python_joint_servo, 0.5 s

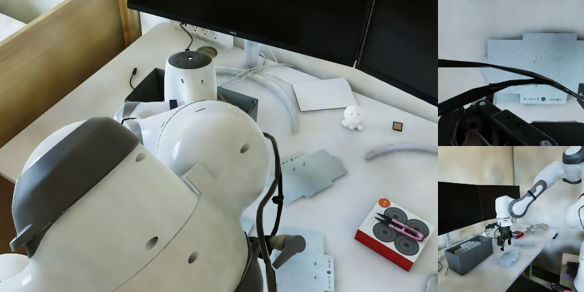R joints -87 39 79 -136 -52 129 -148, 473 -56 91, -4 1 -100, -4 -100 -1, 88. Camera -72 -336 915, 62 25 -74, 38 -93 0
arm.servo_j([-1.524, 0.685, 1.380, -2.381, -0.902, 2.257, -2.582])
arm.gripper.move(0.088)

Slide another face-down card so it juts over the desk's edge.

arm.servo_j([-1.668, 0.665, 1.358, -2.552, -1.064, 2.394, -2.525])
